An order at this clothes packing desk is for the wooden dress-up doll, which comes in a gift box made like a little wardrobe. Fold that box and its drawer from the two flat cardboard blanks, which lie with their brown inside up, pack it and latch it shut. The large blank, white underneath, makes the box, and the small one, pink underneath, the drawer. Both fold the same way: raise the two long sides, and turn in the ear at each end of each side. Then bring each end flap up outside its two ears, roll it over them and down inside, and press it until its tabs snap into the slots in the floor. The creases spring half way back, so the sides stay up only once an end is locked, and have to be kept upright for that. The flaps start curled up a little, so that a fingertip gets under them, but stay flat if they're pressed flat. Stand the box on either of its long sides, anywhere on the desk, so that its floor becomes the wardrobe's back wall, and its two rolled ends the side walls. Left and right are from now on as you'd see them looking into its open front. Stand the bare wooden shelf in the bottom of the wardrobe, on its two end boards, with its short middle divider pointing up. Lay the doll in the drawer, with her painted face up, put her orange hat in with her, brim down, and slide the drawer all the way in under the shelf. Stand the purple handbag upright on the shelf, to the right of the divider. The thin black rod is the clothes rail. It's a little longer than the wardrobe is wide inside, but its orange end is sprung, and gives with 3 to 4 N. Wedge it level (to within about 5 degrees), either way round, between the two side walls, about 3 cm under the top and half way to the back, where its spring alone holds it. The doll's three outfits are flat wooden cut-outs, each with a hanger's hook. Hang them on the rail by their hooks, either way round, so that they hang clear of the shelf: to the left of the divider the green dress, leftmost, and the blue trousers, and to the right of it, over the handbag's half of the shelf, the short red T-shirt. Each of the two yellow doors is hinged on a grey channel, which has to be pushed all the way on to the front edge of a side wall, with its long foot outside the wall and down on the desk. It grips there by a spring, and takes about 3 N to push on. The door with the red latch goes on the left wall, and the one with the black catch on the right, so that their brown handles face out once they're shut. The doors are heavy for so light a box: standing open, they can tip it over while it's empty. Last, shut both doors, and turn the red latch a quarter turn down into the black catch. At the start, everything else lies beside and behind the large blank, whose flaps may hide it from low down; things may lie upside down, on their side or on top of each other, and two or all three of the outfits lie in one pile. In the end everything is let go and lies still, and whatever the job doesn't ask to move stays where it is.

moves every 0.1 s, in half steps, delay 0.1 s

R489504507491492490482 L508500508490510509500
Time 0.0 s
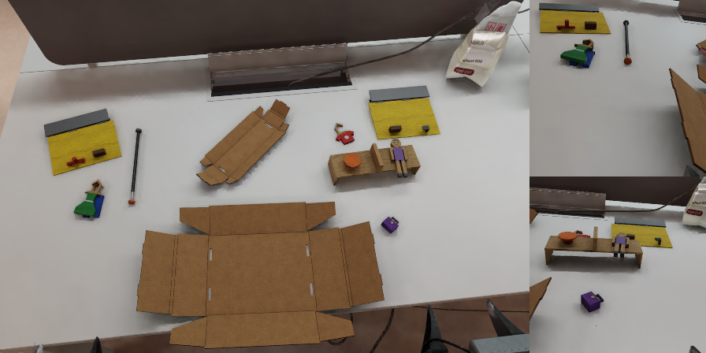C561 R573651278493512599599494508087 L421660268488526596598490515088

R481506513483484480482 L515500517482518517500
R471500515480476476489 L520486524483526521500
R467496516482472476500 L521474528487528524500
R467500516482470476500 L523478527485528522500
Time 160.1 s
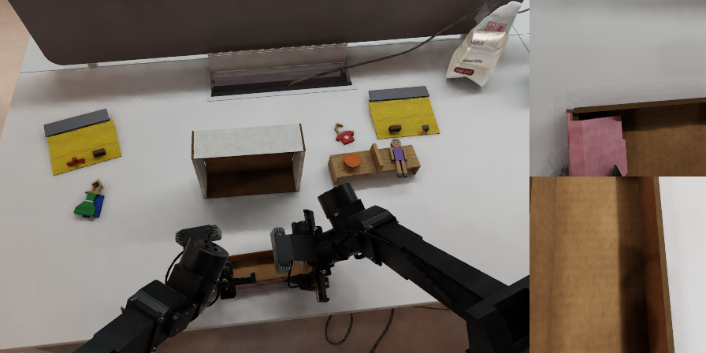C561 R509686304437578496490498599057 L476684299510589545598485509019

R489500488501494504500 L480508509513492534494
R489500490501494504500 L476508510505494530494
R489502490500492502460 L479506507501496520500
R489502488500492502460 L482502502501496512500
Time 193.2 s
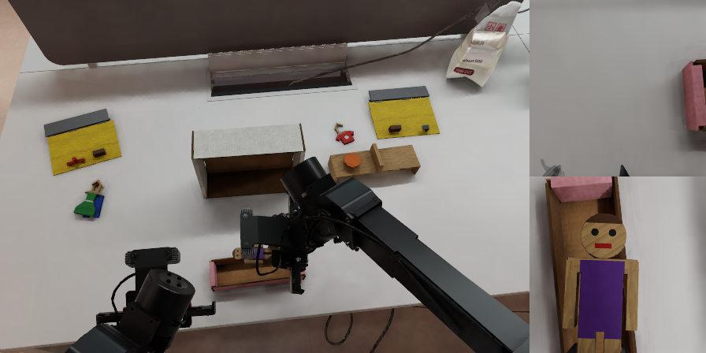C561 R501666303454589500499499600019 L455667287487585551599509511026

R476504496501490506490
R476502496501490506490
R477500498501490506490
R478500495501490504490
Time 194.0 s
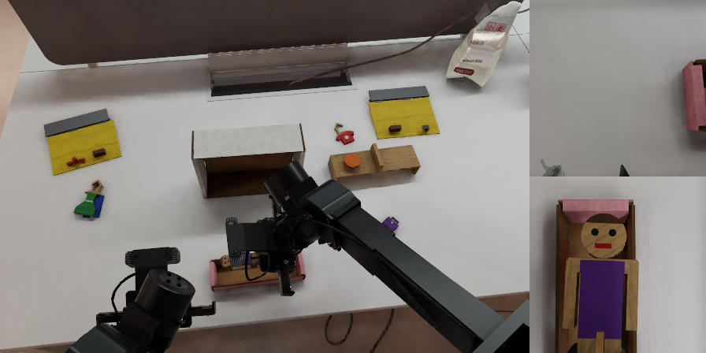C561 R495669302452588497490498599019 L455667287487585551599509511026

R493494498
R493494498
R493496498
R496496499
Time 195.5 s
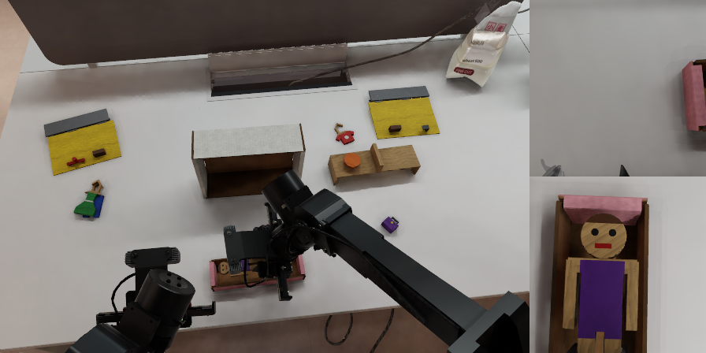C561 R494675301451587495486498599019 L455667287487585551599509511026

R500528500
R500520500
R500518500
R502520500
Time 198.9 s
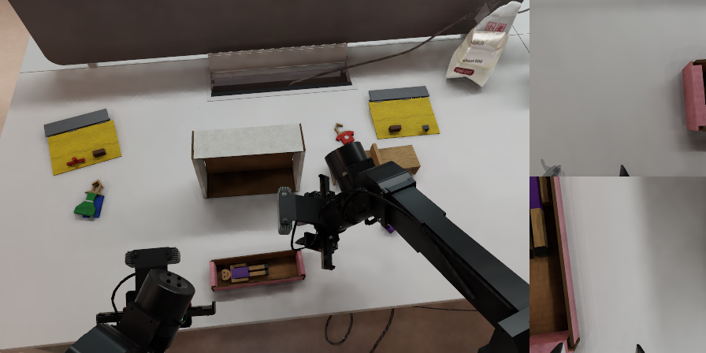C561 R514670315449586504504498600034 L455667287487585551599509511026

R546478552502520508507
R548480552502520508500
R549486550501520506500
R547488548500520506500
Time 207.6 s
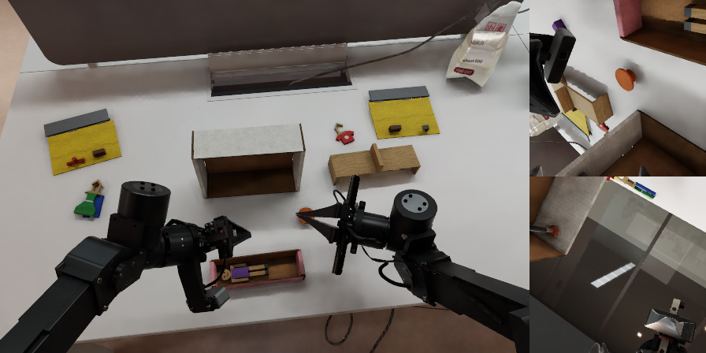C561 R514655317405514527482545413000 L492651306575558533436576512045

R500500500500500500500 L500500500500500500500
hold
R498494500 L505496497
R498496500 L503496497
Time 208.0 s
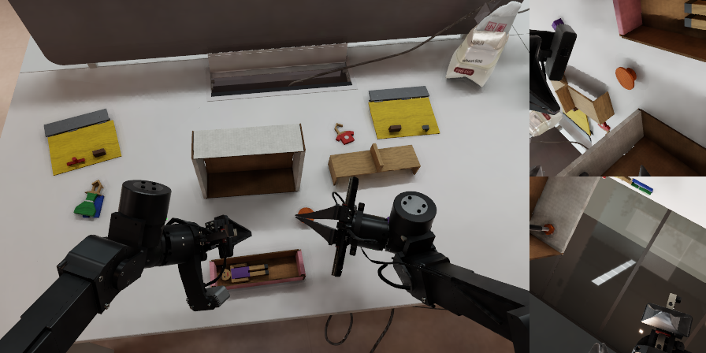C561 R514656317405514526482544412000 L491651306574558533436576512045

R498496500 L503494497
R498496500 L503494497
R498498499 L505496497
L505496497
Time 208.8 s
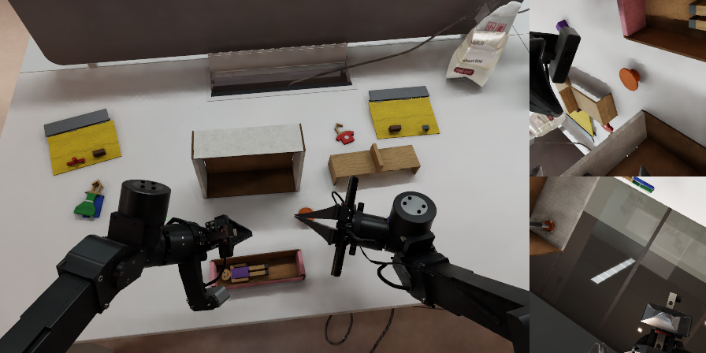C561 R514655317404513526482545413000 L492650306575557533437576513045

hold
R509498504502502493519
R519498510503506489519
R533502518507510478513
R546510526509512469500
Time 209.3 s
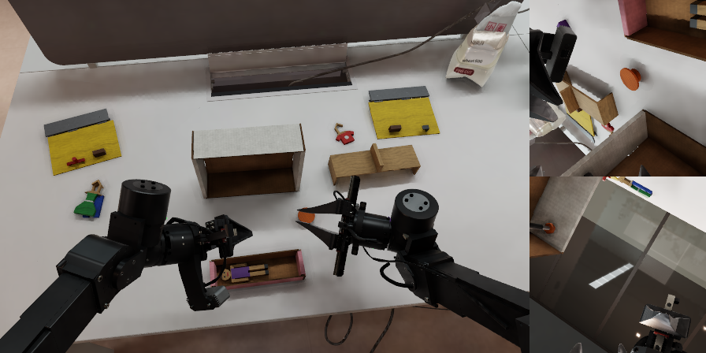C561 R515655317405517527483546413017 L492650306575557533437576513045

R540518521507510471519
R532524515504506476519
R518516506538492472511
R509504504574478465500
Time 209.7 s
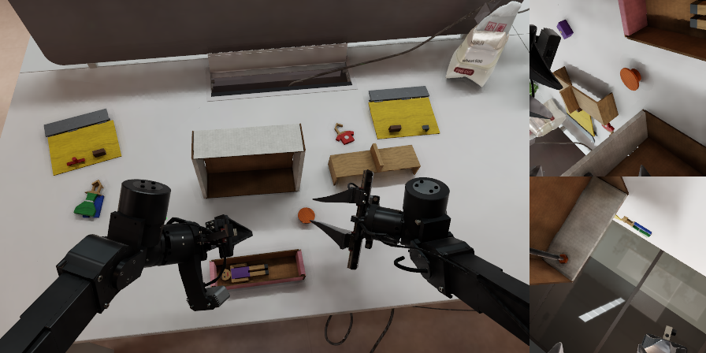C561 R522657321410530533488554417036 L492650306575557533437576513045

R503498503595470460500
R503498503599468459500
R503500503599468459500
R503498503601468460500
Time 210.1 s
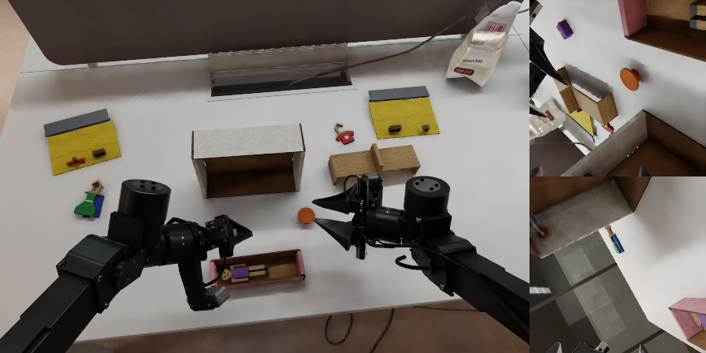C561 R522657321411532533517589457037 L492650306575557532437576513045

R503498503601468460500
R503498503603468460500
R502498501603468458500
R502498501603468458500
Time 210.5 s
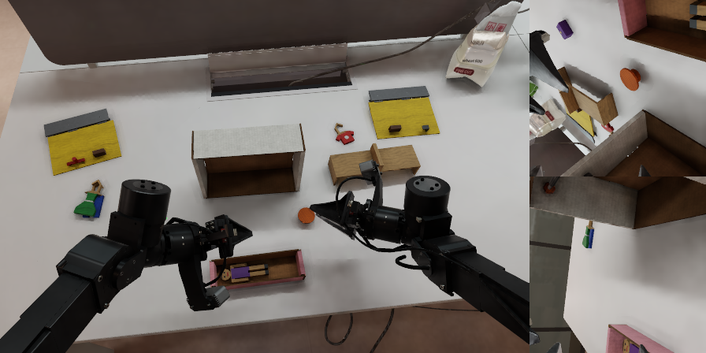C561 R522657321412532534538591513037 L492650306575557532437576513045

R502500501601466458500
R502502500601466458500
R502500500601466458500
R500500502601466458500
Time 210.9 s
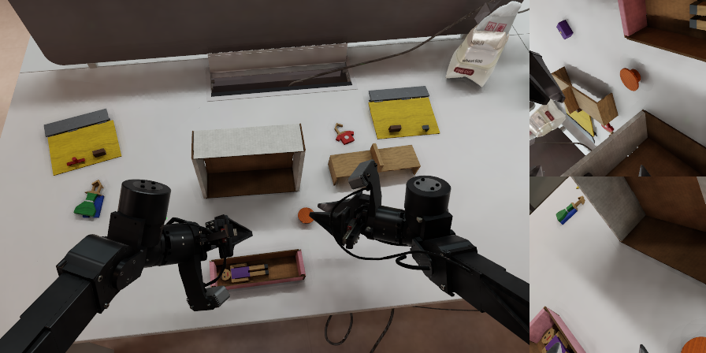C561 R522657321412533535548546575037 L492650306575557532437576513045

R507510504564478468516
R516518508529490476516
R528534512509498477512
R532546515504502476505
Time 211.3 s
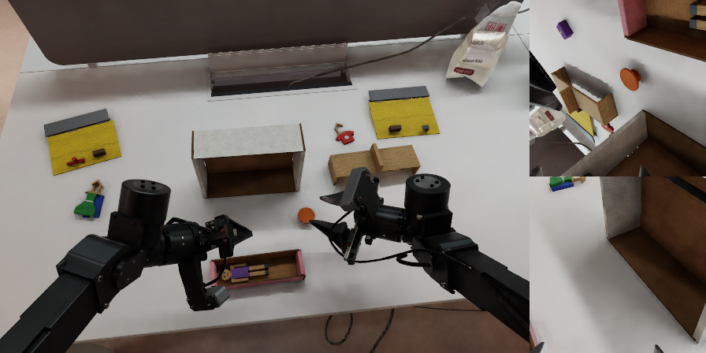C561 R524658322414535536541508591053 L492650306575557532437576513045

R525544510501502481500
R520536507501500485500
R516530508501498487500
R516528506499498488500
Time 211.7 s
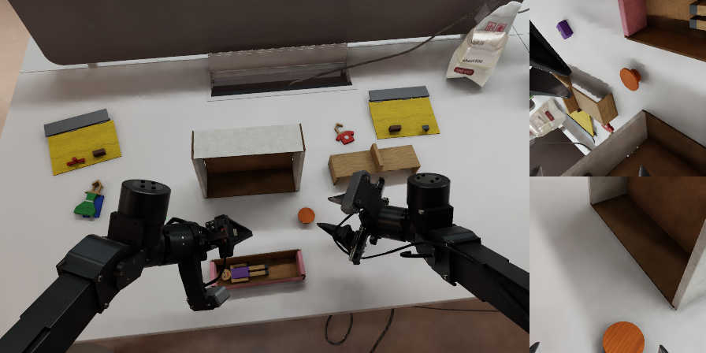C561 R528665323418544537542502591056 L492650306575557532437576513045

R514526505500500490500
R511522503500500492500
R511520503498500492500
R511520503498500492500
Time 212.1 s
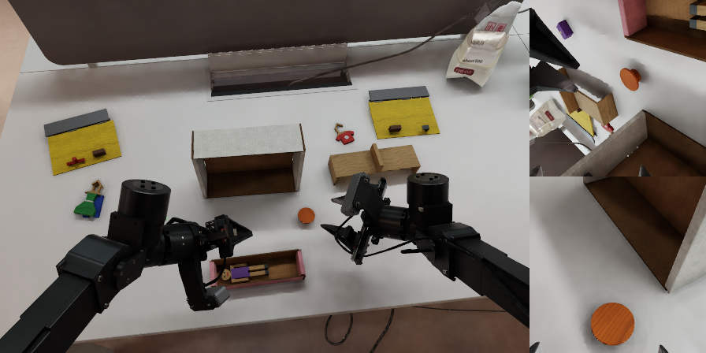C561 R530668324420548537541499591056 L492650306575557532437576513045

R511520503499500494500
R509518502499500494500
R506512500
R504506501
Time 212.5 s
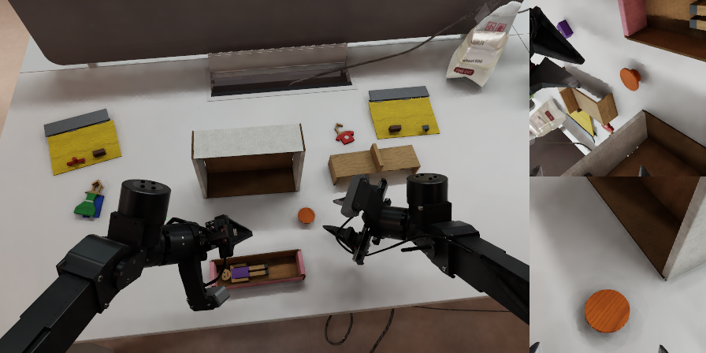C561 R531671325422550536541498591056 L492650306575557532437576513045

R502506500
R502506500
R502504500
hold
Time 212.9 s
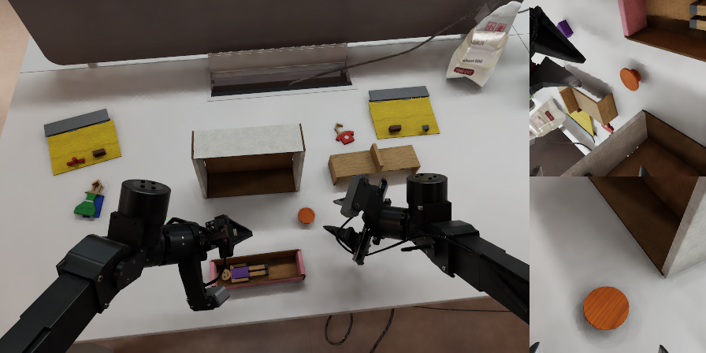C561 R531671325422551536541498591056 L492650306575557532437576513045

hold
hold
hold
R489520507500500500496
R477538514
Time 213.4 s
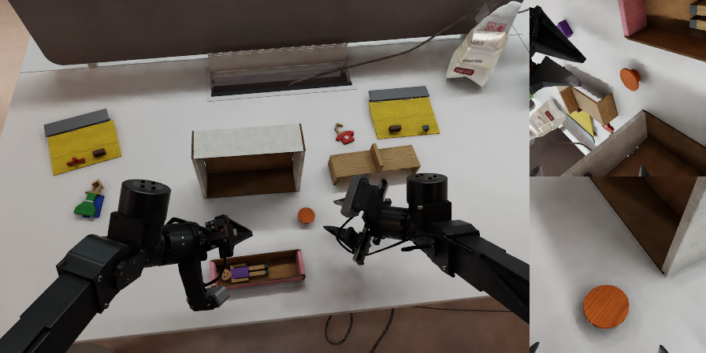C561 R531672325422551536541498591056 L492650306575557532437576513045

R469544516500500502494
R471532515
R477522516
R479514514
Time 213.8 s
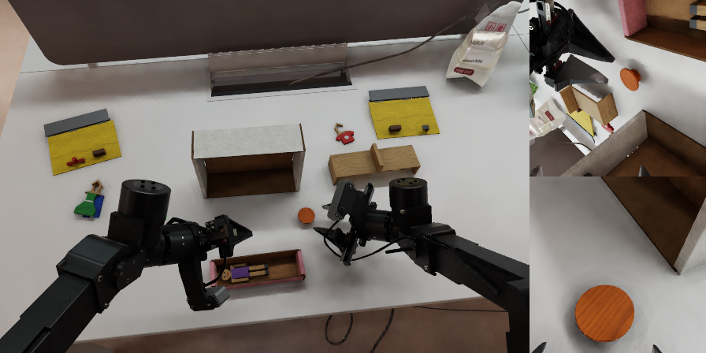C561 R527680327422552535540498592050 L492650306575557532437576513045

R478510512
R482506509
R489504505
R489502505
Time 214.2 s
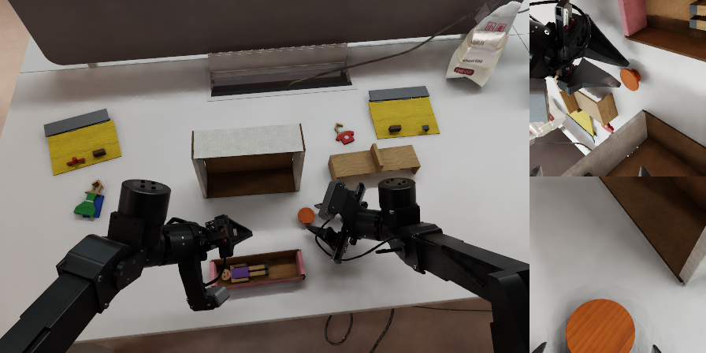C561 R524683329422551536540497592049 L492650306575557532437576513045

R487502507
R483504508
R485506506
R489502505
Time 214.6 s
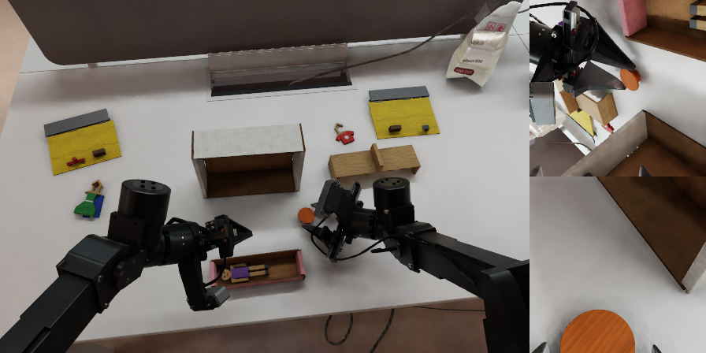C561 R522684330422551536540497592049 L492650306575557532437576513045

R495498503
R497496503
hold
hold
R498498500500500500460
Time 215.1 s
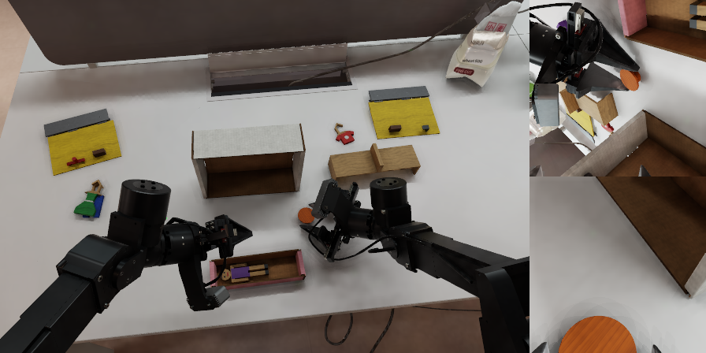C561 R521684330422551536540497591049 L492650306575557532437576513045

R498498500500500500460
R498500500500500500465
R498500500500498500466
R500500500500498500466
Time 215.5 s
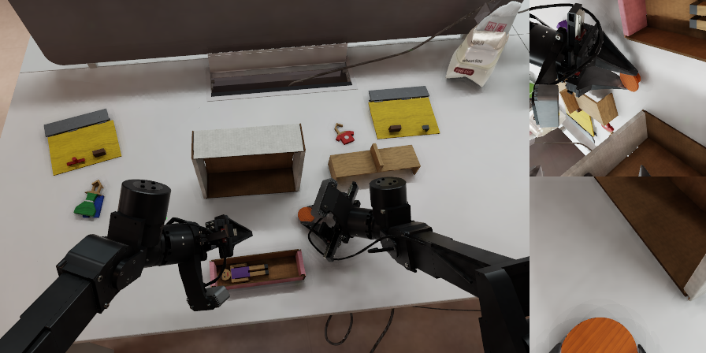C561 R521684330422551536540497591035 L492650306575557532437576513045

R500500498500500500466
hold
hold
hold
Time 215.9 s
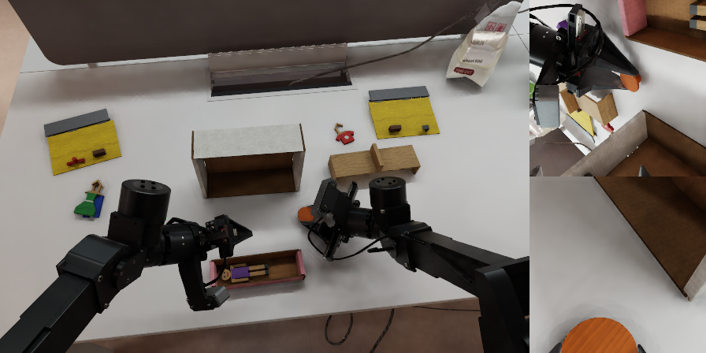C561 R520684330422551536540497591035 L492650306575557532437576513045

hold
R500476500500500500506 L511476534504498501500
R501454498 L522450571507496504500
R500438498 L524438589510494506500
R500434500 L521444585506492507500
R487434497497500511500 L510474549501494506500
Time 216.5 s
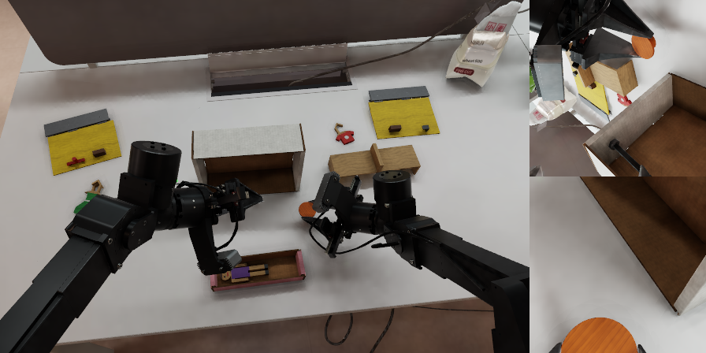C561 R521676330422551536540497591035 L496640320574556537436575517045

R472430495491500521500 L500498516499496504500
R476452494492498518500 L496508501
R472446497493498520500 L497504503
R470434497492498525500 L497502503
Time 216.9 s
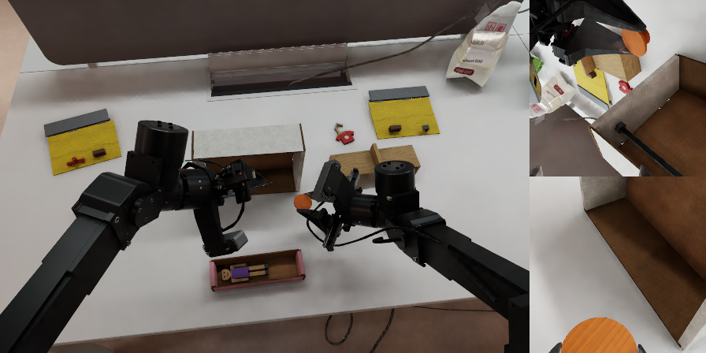C561 R517667330418546534541505591035 L497638323573557538435574516045

R475444498495498520500 L497502503
R487466499463514524500
R498488500425530531500
R500490500404540536500
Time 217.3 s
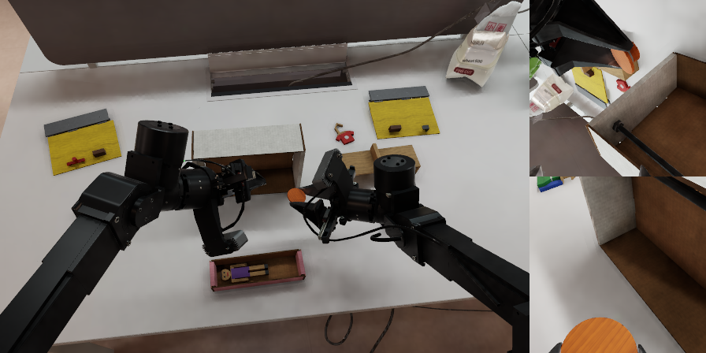C561 R514661329414539533544525586035 L497638324572557539434573516045

R500490500399542540500
R500492500399542540500
R500490502399542540500
R500490502399542540500
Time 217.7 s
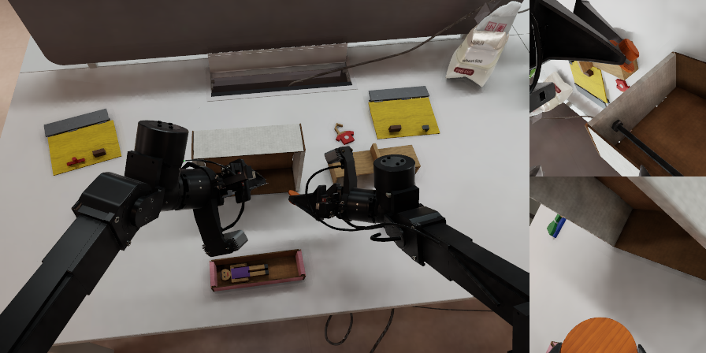C561 R514661329414540531550577539035 L497638324572557539434573515045

R500492502397542540500
R500492502397542540500
R500492502399542540500
R500494502399544540500
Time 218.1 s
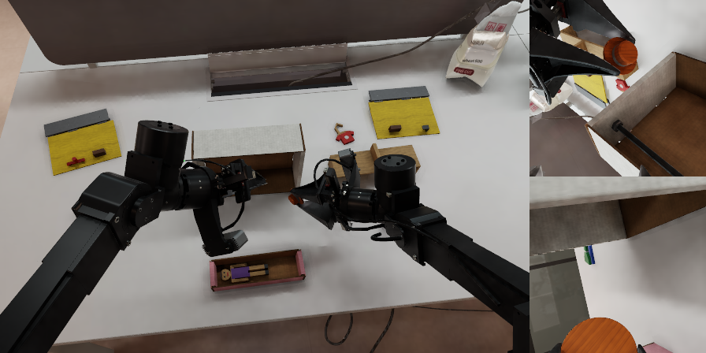C561 R514661329413539530531590471035 L497638324572557539434573515045

R500494502399544540500
R500494502398542538500
R499492502398542538500
R488470501430526532500
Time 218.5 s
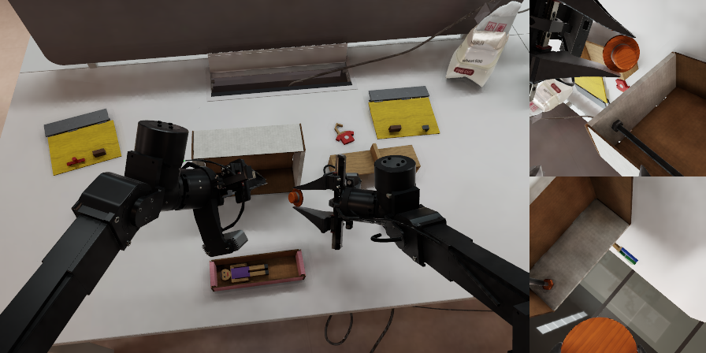C561 R514661329413538530501563422035 L497638324572557539434573515045

R479454499463510526500
R476444496486500520500
R485458498495498514500
R487466499497496511500
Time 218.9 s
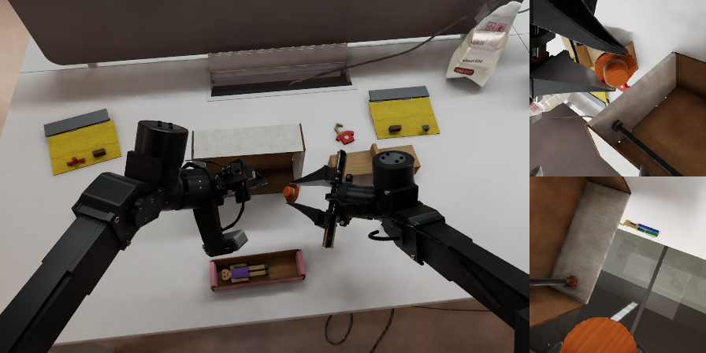C561 R511655329410533528483533407035 L497638324572557539434573515045

R488468501496496509500
R487468499498496509500
R489474499498498507500
R491476498498498507500
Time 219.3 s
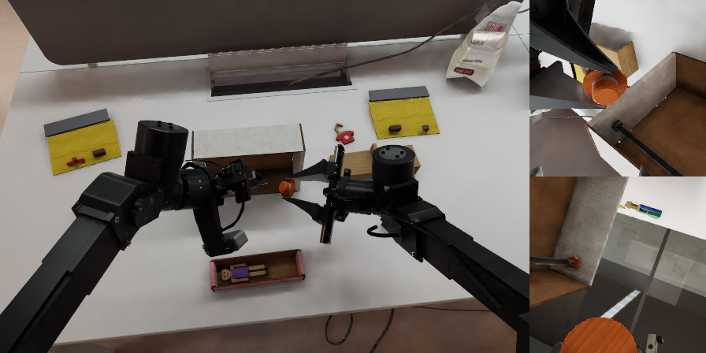C561 R509651329408530526483530406035 L497638324572557539434573515045

R492474500500498506500
R491472498500498508500
R491472498500498508500
R494476500501498506500
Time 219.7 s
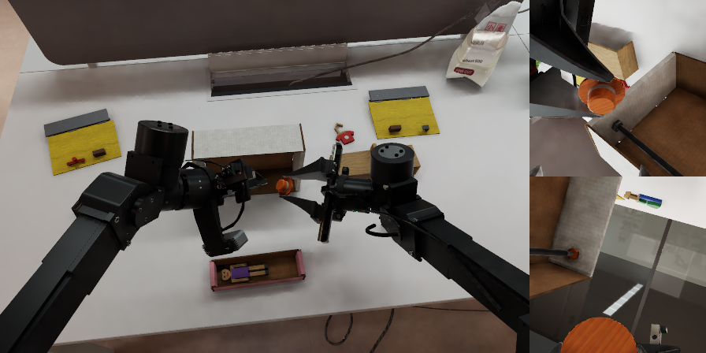C561 R507649328407527525483527405035 L497638324572557539434573515045

R496484499
R498486500
R498488500
R498488500
R498488500
R498490500
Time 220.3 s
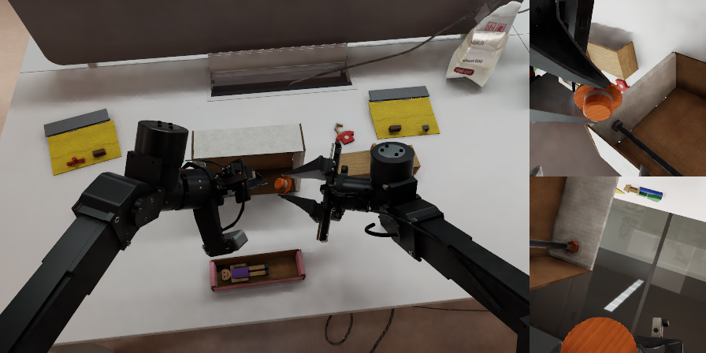C561 R507647328407526524483526405035 L497638324572557539434573515045

R500494500
hold
hold
hold
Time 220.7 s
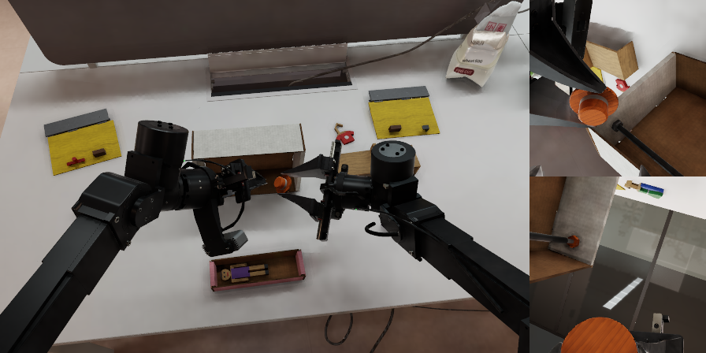C561 R507647328406525524483527405035 L497638324572557539434573515045

hold
L519512510498500500492
L533520518498500500492
L537522518
L529516518
L523510517
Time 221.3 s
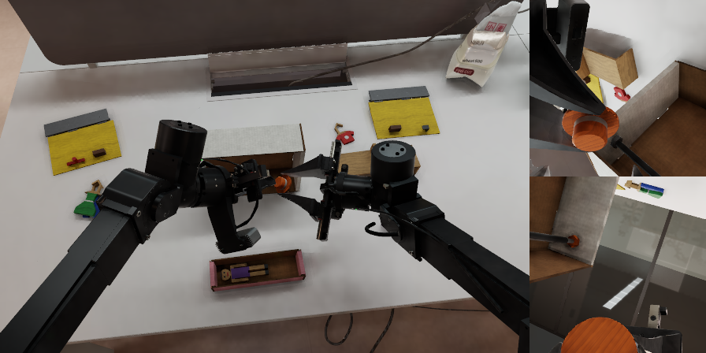C561 R507646328406525524483527405035 L502642326572559537433573514038

L520510514
L517506510
L515504509
L513504509
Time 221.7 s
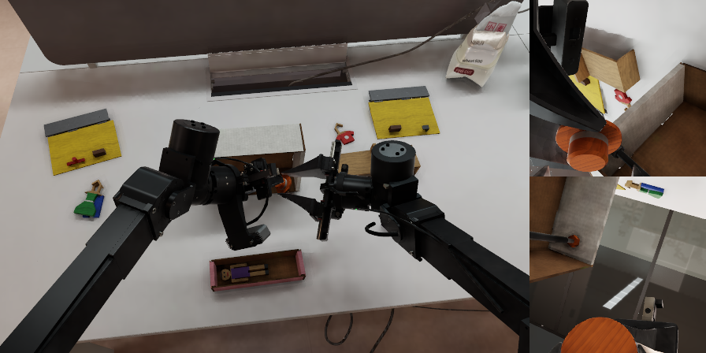C561 R507646328406525524483527405035 L505645328572559538433573514038

L514506507
L514506507
L514504507
L510500506
